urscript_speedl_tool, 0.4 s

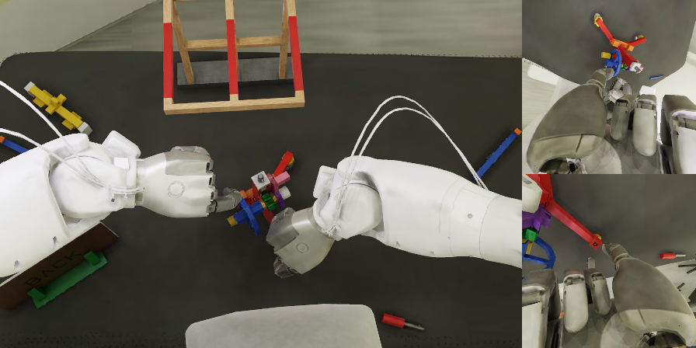R 58 929 174, -13 97 21, 88 2 47, 30, tips -50 -71 197, -46 -107 197, -28 -73 100, -8 -77 94, 10 -85 84. L -74 780 235, 30 88 36, 94 -34 4, 33, tips -51 72 195, -49 113 193, -28 77 99, -7 79 94, 11 85 83. Camera 1015, 0 95 32, 100 0 0

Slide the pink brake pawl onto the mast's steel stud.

speedl(in_tool([-0.002, -0.002, 0.002, 0.00, 0.00, -0.02]), a=5) # right
rq_move(168) # right
set_thumb([0.000, 0.000, 0.000]) # right
set_index([0.000, 0.000, 0.000]) # right
set_middle([0.000, 0.000, 0.000]) # right
set_ring([0.000, 0.000, 0.000]) # right
set_little([0.000, 0.000, 0.000]) # right
speedl(in_tool([0.001, 0.000, -0.001, 0.00, 0.00, 0.00]), a=5) # left
rq_move(159) # left
set_thumb([0.000, 0.000, 0.000]) # left
set_index([0.000, 0.000, 0.000]) # left
set_middle([0.000, 0.000, 0.000]) # left
set_ring([0.000, 0.000, 0.000]) # left
set_little([0.000, 0.000, 0.000]) # left
